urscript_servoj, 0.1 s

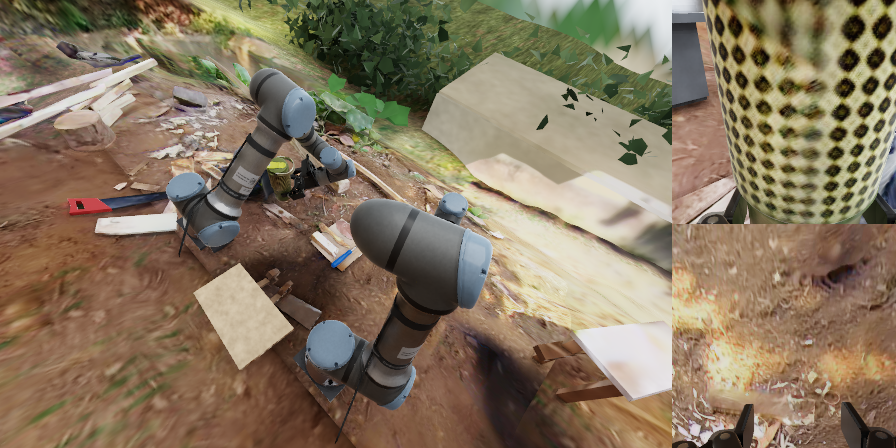R joints -72 -110 -124 -36 90 102, 491 -312 178, -1 0 -100, -100 -9 1, 66. L joints -93 -142 -103 -91 125 -167, 339 332 90, -72 61 -33, 64 77 2, 82. Camera -111 -463 1264, 36 37 -86, 72 -70 0
servoj([-1.2652, -1.9154, -2.1695, -0.6325, 1.5739, 1.7825]) # right
rq_move(64) # right
servoj([-1.6231, -2.4738, -1.8023, -1.5829, 2.1764, -2.9120]) # left
rq_move(17) # left

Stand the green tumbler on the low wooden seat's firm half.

rq_move(63) # right
servoj([-1.6229, -2.4575, -1.8094, -1.5938, 2.1769, -2.9120]) # left
rq_move(133) # left
